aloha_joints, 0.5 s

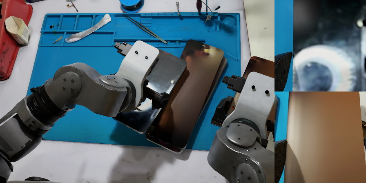R joints 17 -52 -16 -37 95 41 -56, 222 -285 78, 62 -27 -74, -40 -92 0, 78. L joints -59 -1 -41 14 -96 62 77, 276 -95 59, 43 -23 -87, -50 -87 -2, 78. Camera -1 -207 707, 38 19 -91, 6 -98 -18
[-1.022, -0.023, -0.707, 0.245, -1.671, 1.090, 1.349, 0.95, 0.292, -0.906, -0.287, -0.641, 1.655, 0.713, -0.980, 0.95]

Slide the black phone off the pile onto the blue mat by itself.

[-0.901, 0.195, -0.522, 0.026, -1.800, 1.301, 1.391, 0.73, 0.041, -0.791, -0.022, -0.678, 1.669, 0.685, -1.283, 0.73]
